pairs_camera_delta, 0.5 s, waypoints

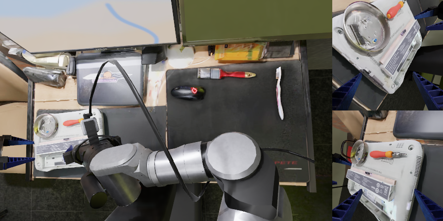R -264 106 663, -56 -20 80, 82 -24 52, 103. L -474 140 687, 81 6 58, 52 39 -76, 103. Camera 710, -14 -7 -99

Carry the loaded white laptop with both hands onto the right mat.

R: position x=+23 y=+8 z=-19 rotation rx=-0.4 ry=-2.8 rz=-0.8 grip=-1 | L: position x=+53 y=-4 z=-14 rotation rx=+0.9 ry=+2.5 rz=+0.7
